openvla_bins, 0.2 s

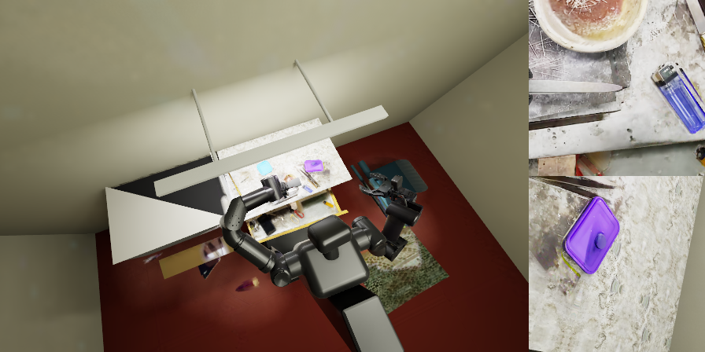R 608 21 1051, -54 -39 75, 74 -64 19, 103. L 151 110 1160, 33 18 93, 30 91 -28, 11. Camera 1223, 0 -30 -95

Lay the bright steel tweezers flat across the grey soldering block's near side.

128 128 128 128 128 128 255 128 130 137 128 128 128 0
